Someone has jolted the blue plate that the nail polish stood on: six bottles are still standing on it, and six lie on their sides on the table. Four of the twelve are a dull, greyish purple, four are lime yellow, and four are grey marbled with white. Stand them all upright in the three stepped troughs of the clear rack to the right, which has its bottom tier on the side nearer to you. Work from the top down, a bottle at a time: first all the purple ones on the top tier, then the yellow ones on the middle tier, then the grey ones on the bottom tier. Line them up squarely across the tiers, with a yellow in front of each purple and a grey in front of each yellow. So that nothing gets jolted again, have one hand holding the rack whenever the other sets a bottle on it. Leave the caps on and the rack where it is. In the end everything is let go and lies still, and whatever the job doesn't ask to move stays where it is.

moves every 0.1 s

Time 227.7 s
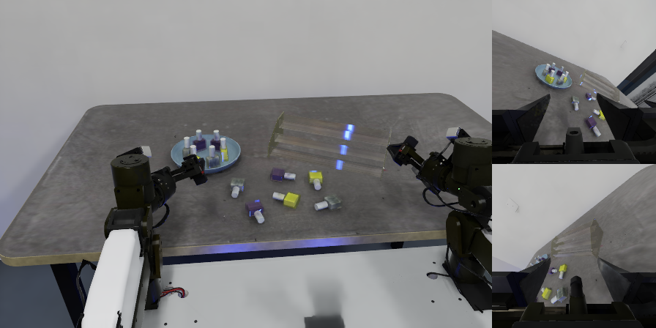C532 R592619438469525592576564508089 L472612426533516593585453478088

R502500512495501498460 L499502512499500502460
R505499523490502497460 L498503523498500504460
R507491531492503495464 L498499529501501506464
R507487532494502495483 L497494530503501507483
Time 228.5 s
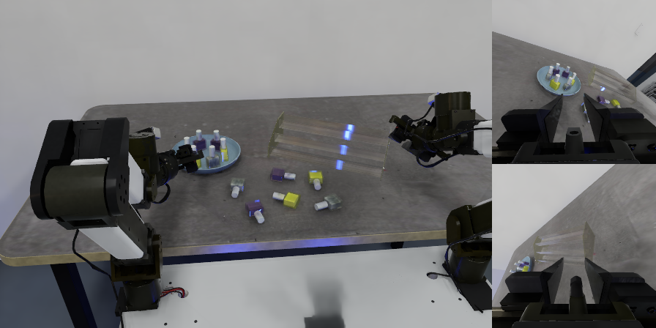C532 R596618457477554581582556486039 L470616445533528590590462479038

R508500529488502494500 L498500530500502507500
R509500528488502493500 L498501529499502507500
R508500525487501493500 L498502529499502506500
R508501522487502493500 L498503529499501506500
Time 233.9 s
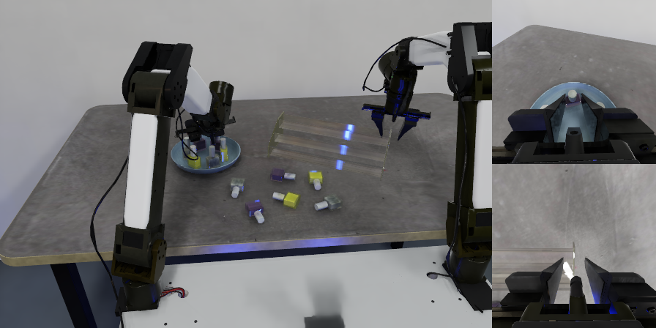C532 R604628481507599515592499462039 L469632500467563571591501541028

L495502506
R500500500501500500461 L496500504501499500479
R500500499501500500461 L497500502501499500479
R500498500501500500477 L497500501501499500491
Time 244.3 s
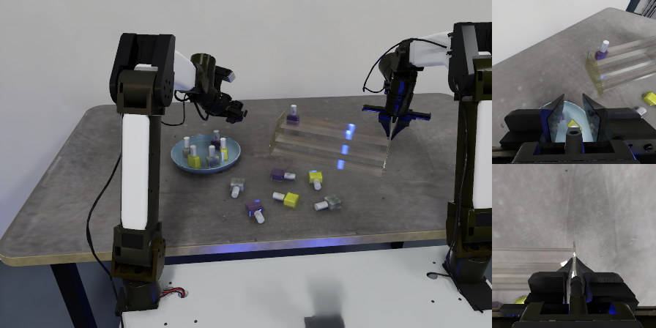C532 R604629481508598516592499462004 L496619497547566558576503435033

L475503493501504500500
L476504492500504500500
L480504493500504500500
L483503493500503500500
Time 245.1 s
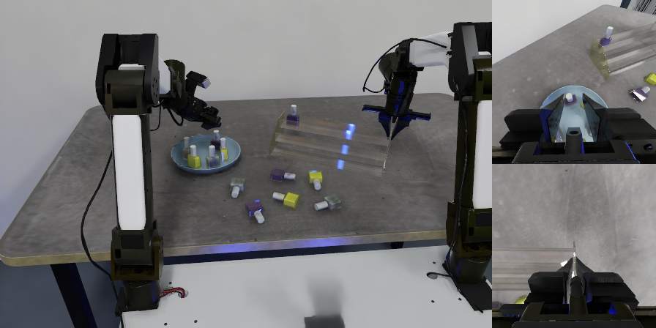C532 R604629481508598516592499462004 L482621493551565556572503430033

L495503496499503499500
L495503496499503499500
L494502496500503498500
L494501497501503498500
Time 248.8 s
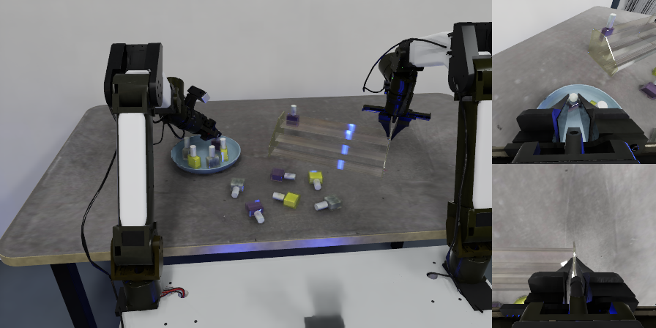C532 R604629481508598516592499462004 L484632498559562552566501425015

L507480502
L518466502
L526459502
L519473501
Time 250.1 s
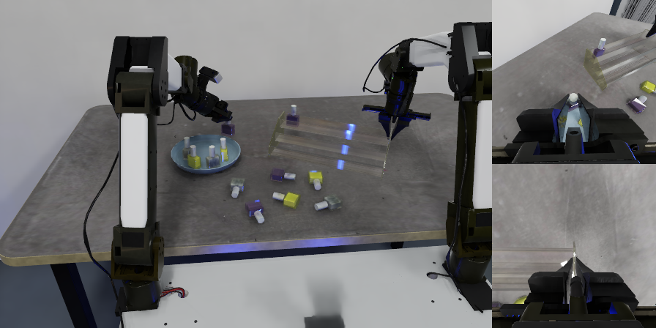C532 R604629481508598516592499462004 L493619499558563552566501425015

L519486499
L524483499
L526481498500500500490
L527482498
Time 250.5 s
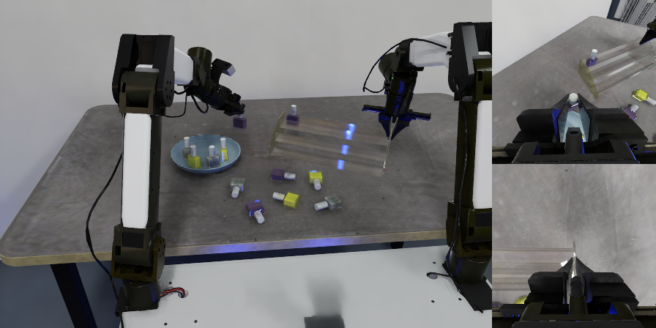C532 R604629481508598516592499462004 L502613498558563552566502425015

L527484499
L527486499
L527487499
L528489500
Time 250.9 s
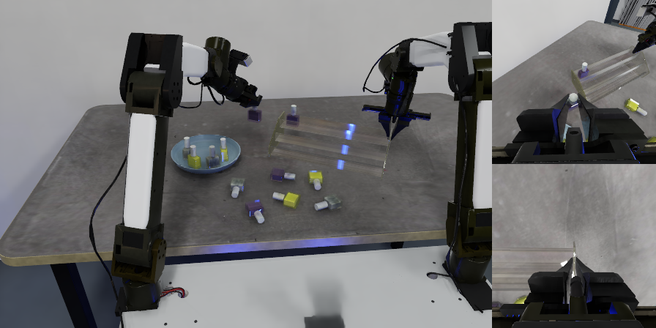C532 R604629481508598516592499462004 L512608498558562552566502425015

L527489500
L527489500
L528490500
L528491501
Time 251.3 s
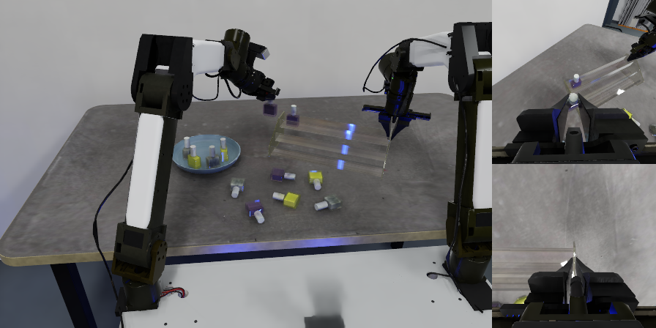C532 R604629481508598516592499462004 L523603498558563552566502425015

L528492502
L528492502500498500490
L528493503
L529494504
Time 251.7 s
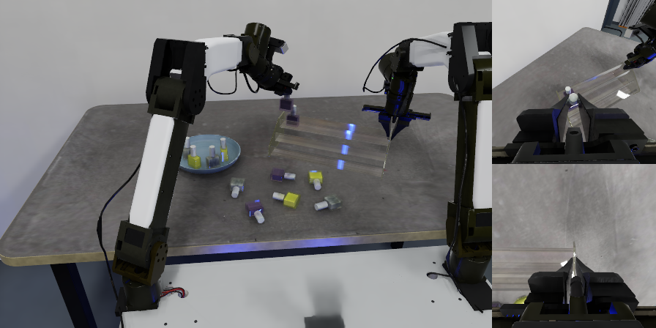C532 R604629481508598516592499462004 L534600500557562553566502425015

L528495505
L527498506
L526501508500499499490
L523507509
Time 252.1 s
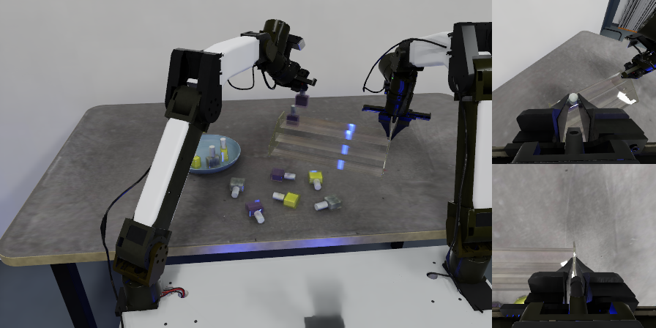C532 R604629481508598516592499462004 L545599503558562553567502426015

L520511510
L515515509
L511518507
L506521505
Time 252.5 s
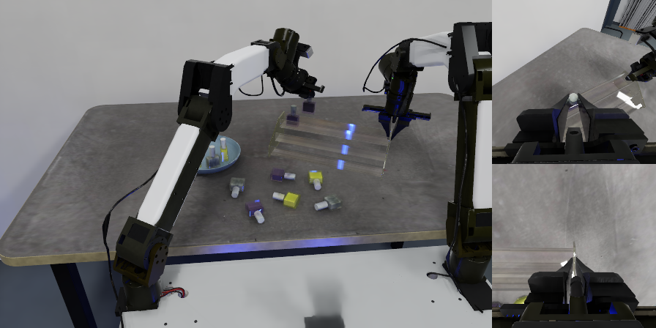C532 R604629481508598516592499462004 L550606505557563553567501426015

L504520504
L503517503
L503511503
L503507503
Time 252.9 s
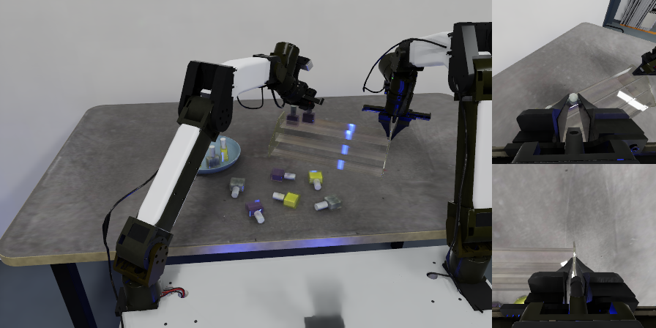C532 R604629481508598516592499462004 L550614506557563552567501426015

L502505502
L502504502
L502503502
L502502502
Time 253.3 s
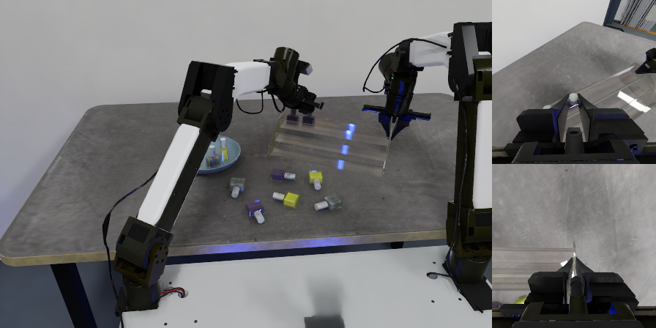C532 R604629481508598516592499462004 L550617506557563553567501426015

L501504502
L501505501
L501502501
hold
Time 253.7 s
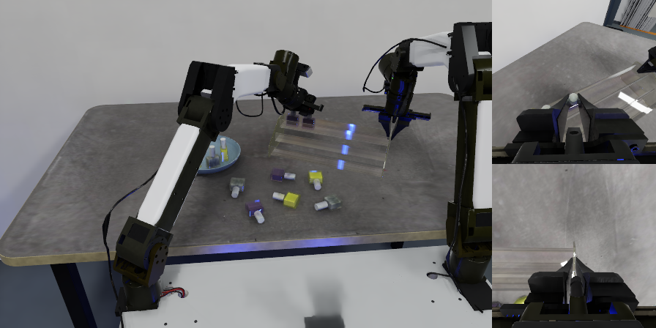C532 R604629481508598516592499462004 L550618506557562553567501426015

hold
hold
L501500501500500500519
L501501500500500500519
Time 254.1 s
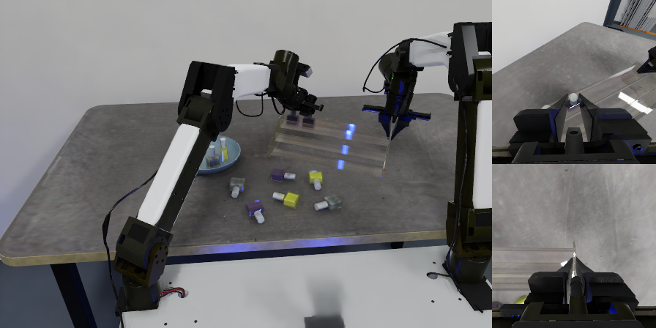C532 R604629481508598516592499462004 L551618506558562554567502426025

L500501500500500500514
hold
hold
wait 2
L495488495500501501500
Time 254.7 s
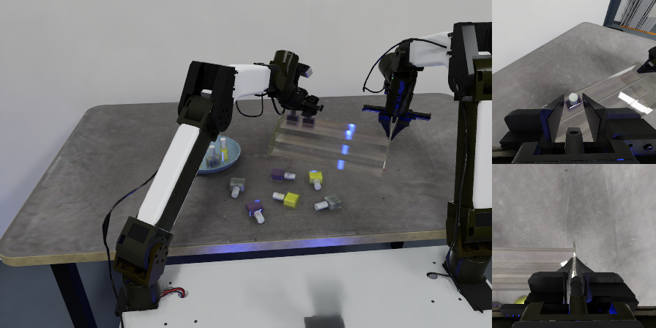C532 R604629481508598516592499462004 L550618506557562553567501426033

L490476489
L487479480500503506500
L487490475500505510500
L488507471499507513500
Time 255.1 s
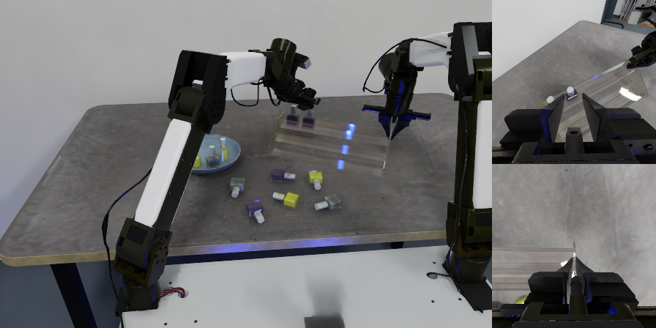C532 R604629481508598516592499462004 L546612499555566551564506424033

L490513470499508513500
L490511471500508513500
L490509473500508512500
L490510473500508512500
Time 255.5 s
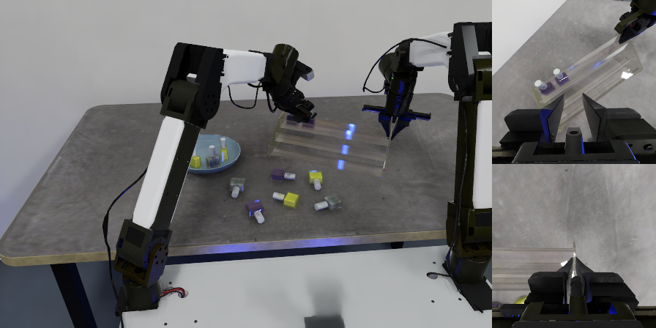C532 R604629481508598516592499462004 L543616489549574546556514418033

L490512472500508512500
L491512472500509512500
L491512472499509512500
L490512472499509512500
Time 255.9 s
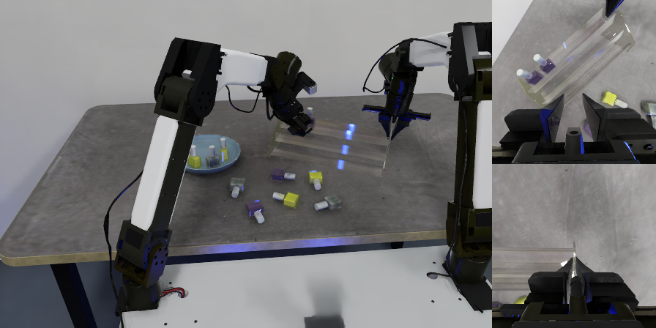C532 R604629481508598516592499462004 L539621477541582540543522412033

L490512472499509511500
L492511475499509511500
L492509478499509511500
L493507483499510511500
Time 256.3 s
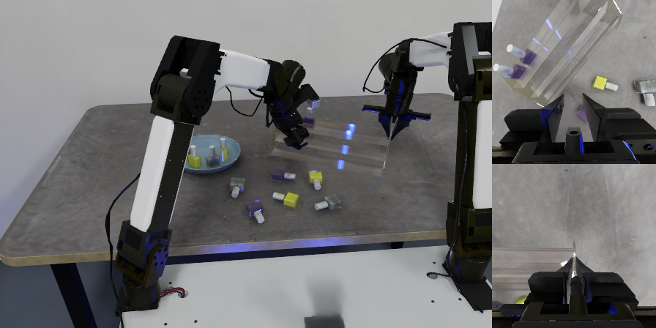C532 R604629481508598516592499462004 L536626469534587535530526408033

L494505487498510511500
L496504489498510511500
L496505489498510511500
L496505489497510511500
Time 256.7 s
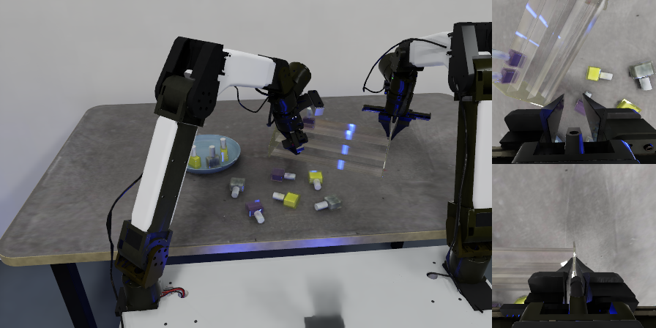C532 R604629481508598516592499462004 L535627465526592530515527405033

L496504490497510510500
L495504490497511510500
L495505489497511511500
L495505489497511511500
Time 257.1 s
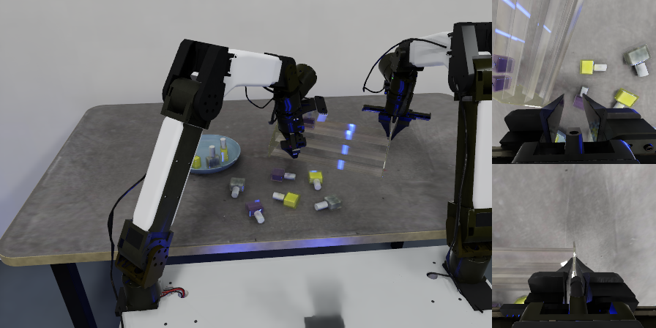C532 R604629481508598516592499462004 L534629462517595525500526403033

L496505488497511510500
L496503492497507506500
L496502493497507506500
L496503492497508508500
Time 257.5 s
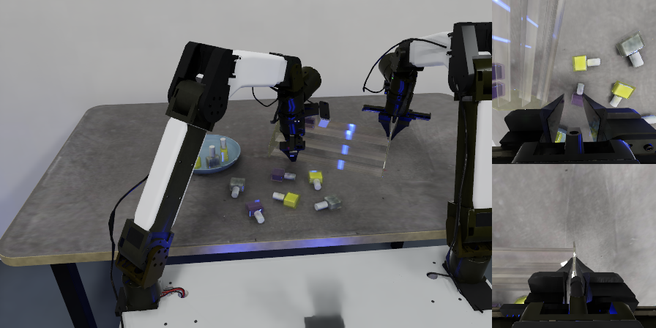C532 R604629481508598516592499462004 L533630460511597522488523403033

L497503492497507507500
L497503490497507507500
L496503491497509507500
L496502492497507506500
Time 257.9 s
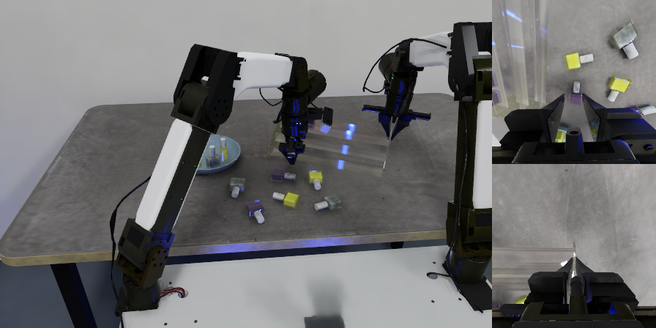C532 R604629481508598516592499462004 L532631458505598519478520405033

L497501494497504503500
L498500496
L498500497
L498500497
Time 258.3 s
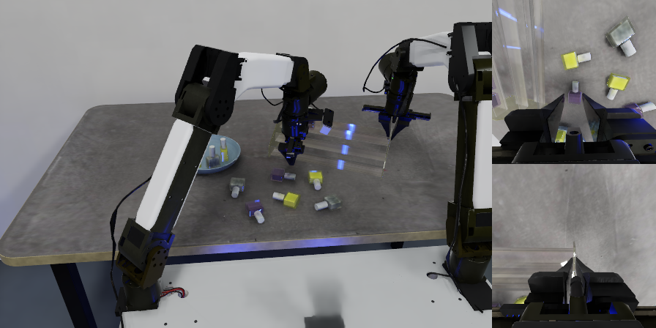C532 R604629481508598516592499462004 L532631458504598518475519405033

L498500496
L499501497
hold
hold
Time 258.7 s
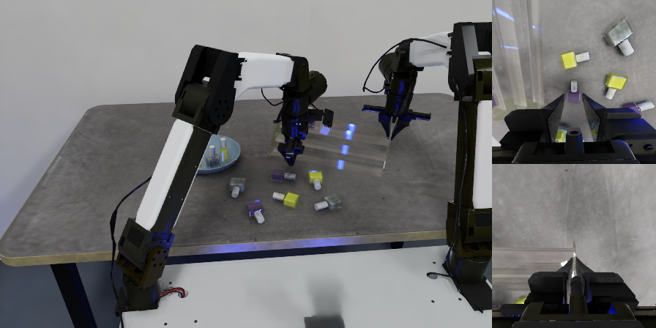C532 R604629481508598516592499462004 L531631457504598517475518405033

hold
hold
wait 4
L501509502
L501518503500501500500
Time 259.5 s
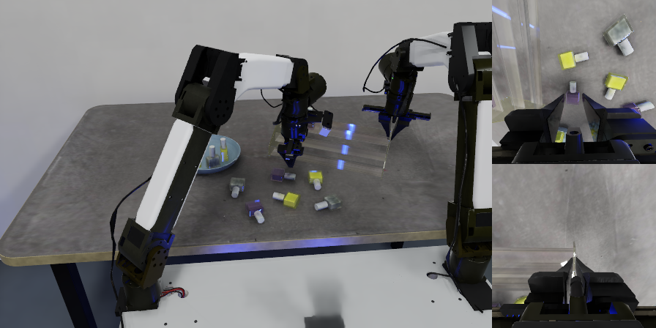C532 R604629481508598516592499462004 L531633457504599516475517405033

L502524505
L503524506
L503519506
L503516505
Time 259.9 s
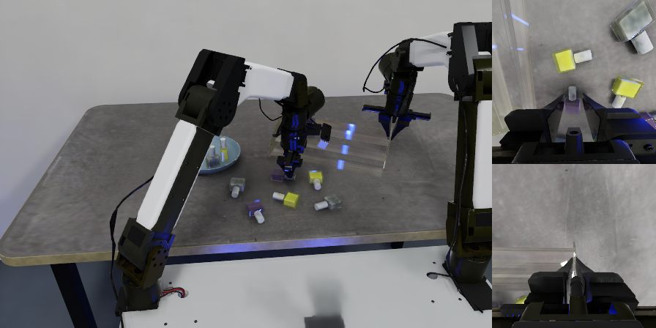C532 R604629481508598516592499462004 L531641458504599516474516405033

L503512504
L502510503
L501507503
L501506502
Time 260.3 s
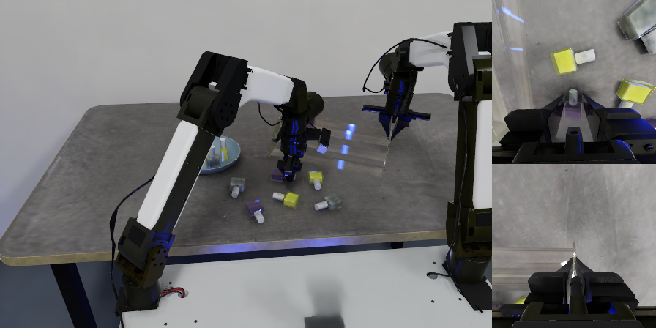C532 R604629481508598516592499462004 L531644459504599516474517405033

L501504501501501500474
L502502501500501500474
L502501501500500500486
L501500501500500500493
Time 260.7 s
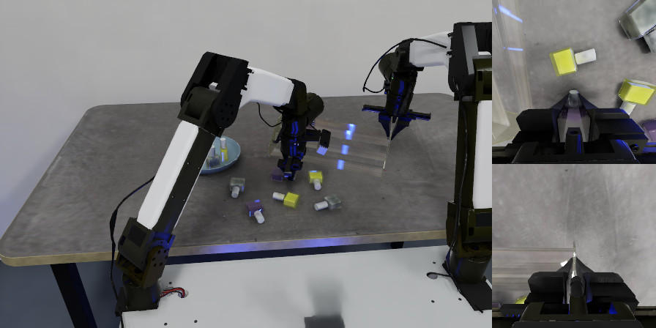C532 R604629481508598516592499462004 L532645459504599516473517405015

L501500501500500500493
L501500501500500500493
L503488503503498498490
L504476506505495497490
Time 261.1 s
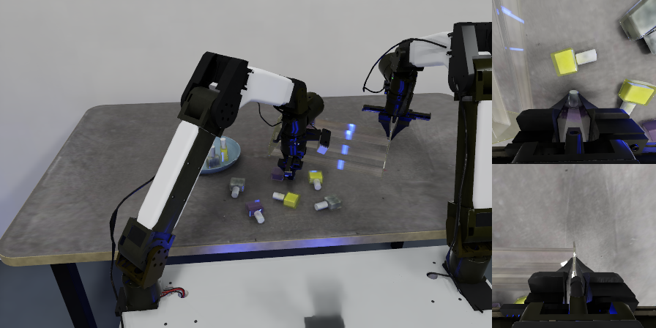C532 R604629481508598516592499462004 L532644460505598517475518405015

L508465512510492494490
L510461516513489492490
L507475512510492494490
L504489507505496497490
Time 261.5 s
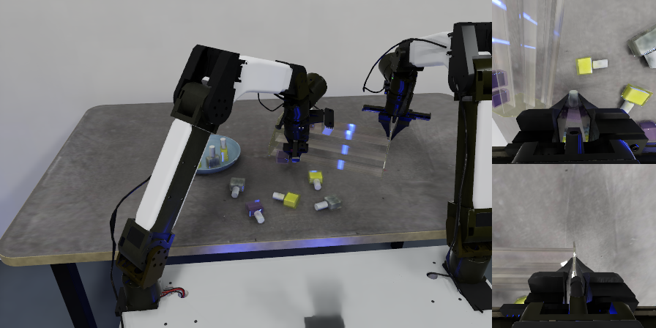C532 R604629481508598516592499462004 L535633464510595529485530406015

L501497503
L500499502
L500499502
L500499502
L500499502
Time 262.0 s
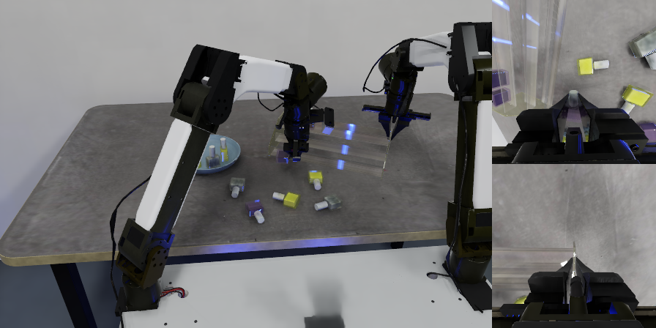C532 R604629481508598516592499462004 L535633464510595529486531406015

hold
hold
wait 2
L502497502502498499490
L503494504504497497490
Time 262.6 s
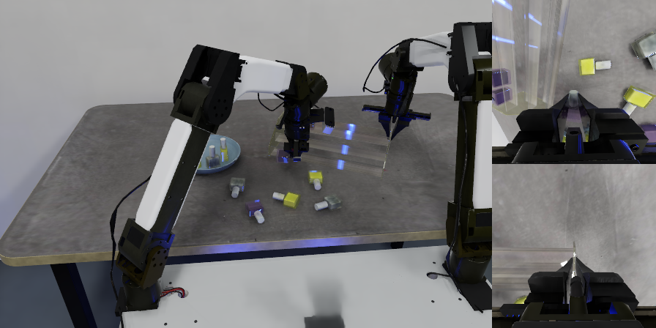C532 R604629481508598516592499462004 L536633464511594531487532406015

L505489507506494495490
L507486511508492493490
L510483514510490490490
L511482516512489488490
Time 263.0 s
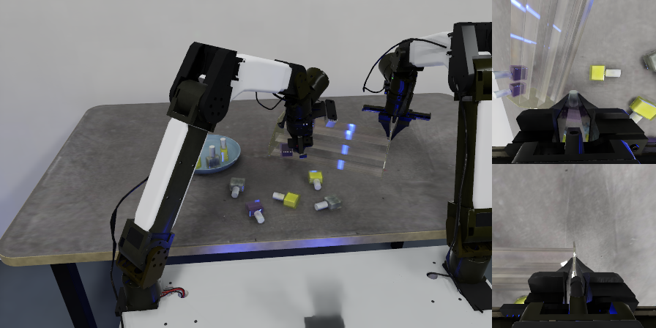C532 R604629481508598516592499462004 L538628468515590542500542409015

L512482518513488487490
L512482518513487486490
L511483517513487485490
L511483517513487484490
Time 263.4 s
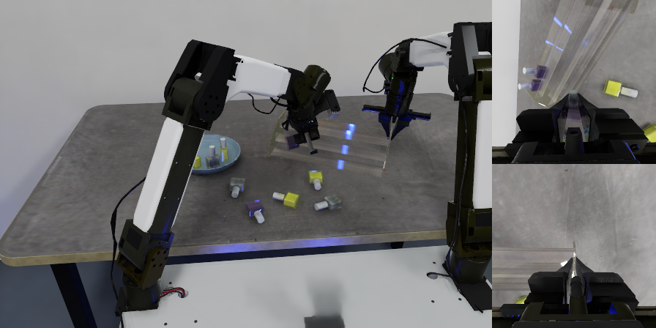C532 R604629481508598516592499462004 L542624474521579558521554419015

L511483518512488483490
L511483517512488483490
L510482517512488483490
L510481516512488482490
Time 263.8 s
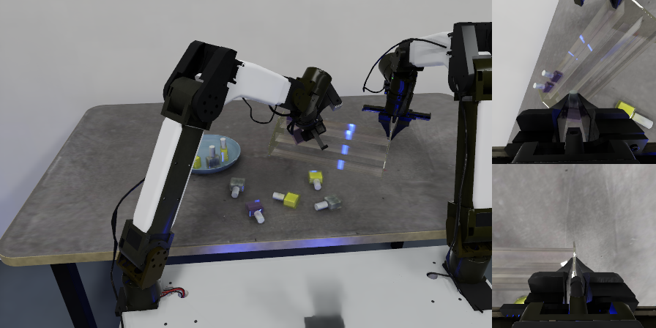C532 R604629481508598516592499462004 L547619480526565571544558431015

L510482517511489482490
L510482517511489482490
L510484516510490481490
L509486515510490481490
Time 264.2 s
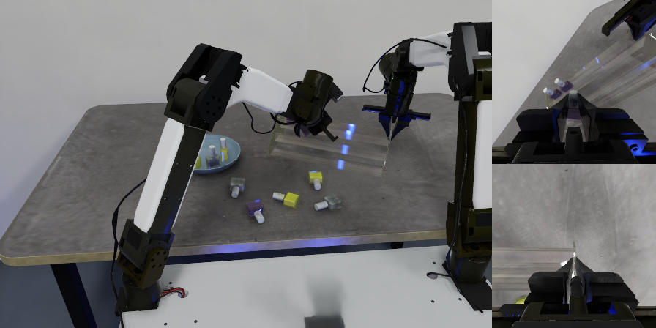C532 R604629481508598516592499462004 L550615485528551581561555444015

L509485516510490481490
L509485516510490480490
L509485515509491480490
L508483515509492479490
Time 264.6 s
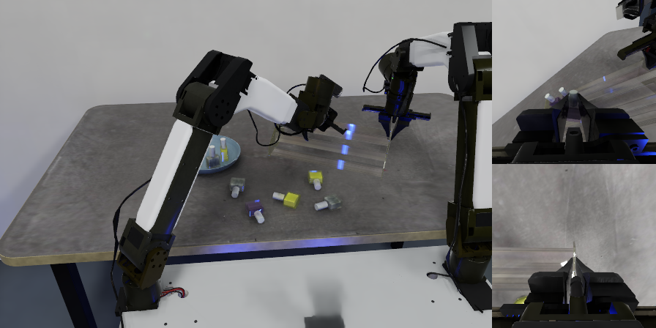C532 R604629481508598516592499462004 L554611491528536589579545457015

L508482515509492479490
L508482515509492479490
L509484515509493479490
L509485515509493479490
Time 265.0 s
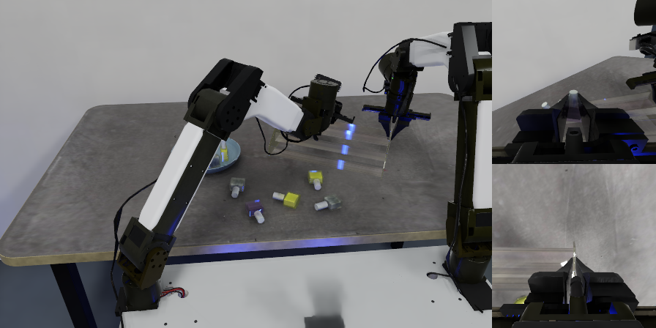C532 R604629481508598516592499462004 L557606496527519594591527469015

L507489514508494480490
L506493512507495482490
L504499510506496485490
L504504508505497488490
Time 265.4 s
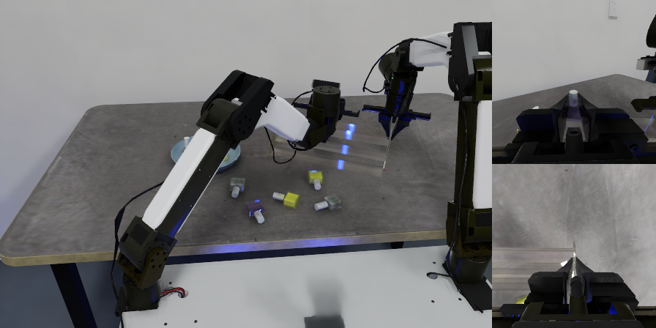C532 R604629481508598516592499462004 L560605501523504597597507476015

L502511505503498492490
L501516502502498495490
L500515502502499497490
L500513501
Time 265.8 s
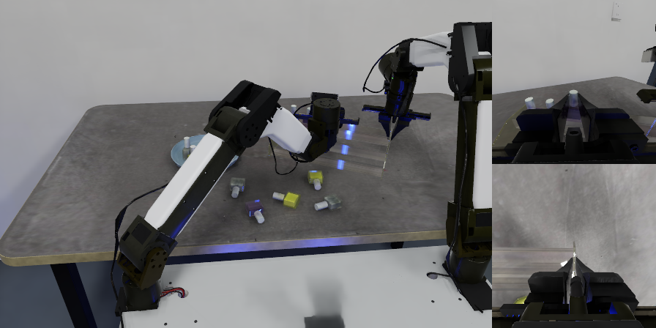C532 R604629481508598516592499462004 L561612502522501598597503478015

L499509501
L499507501
L499508501
L499507502
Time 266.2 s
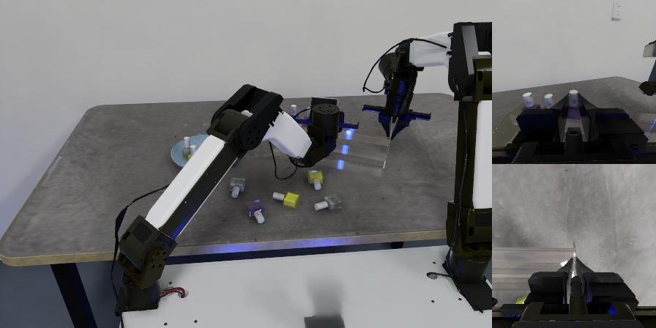C532 R604629481508598516592499462004 L561614502522500598598502478015

L499507502
L499507501
L499506501
L498503502
